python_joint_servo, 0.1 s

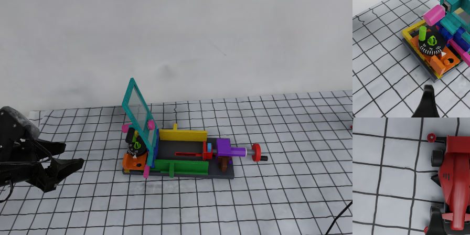R joints -39 123 -98 23 56 -60, 413 -567 83, 37 6 -93, 13 -99 -1, 47. L joints 34 66 -39 -59 62 99, 276 273 207, 60 -49 -63, -63 -77 0, 58. Camera 24 39 577, 69 2 -72, -1 -100 -4
right.servo_j([-0.683, 2.155, -1.708, 0.401, 0.972, -1.043])
right.gripper.move(0.047)
left.servo_j([0.594, 1.156, -0.682, -1.032, 1.080, 1.726])
left.gripper.move(0.058)

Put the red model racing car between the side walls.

right.servo_j([-0.696, 2.149, -1.714, 0.388, 0.967, -1.030])
right.gripper.move(0.048)
left.gripper.move(0.059)
